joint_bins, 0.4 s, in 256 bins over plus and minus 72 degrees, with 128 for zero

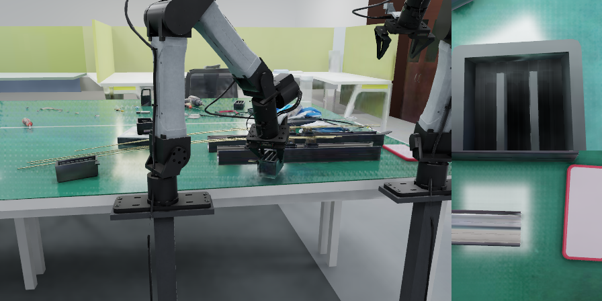R joints -12 76 98 -84 -5 -11, 270 -351 319, 48 -1 -88, 0 -100 1, 98. L joints -63 92 48 -22 -14 -31, 196 23 50, 40 -24 -88, -48 -88 2, 47. Camera -760 284 344, 95 -14 -27, -14 -99 0

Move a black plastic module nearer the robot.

128 128 128 128 128 128 255 128 128 128 129 128 128 4
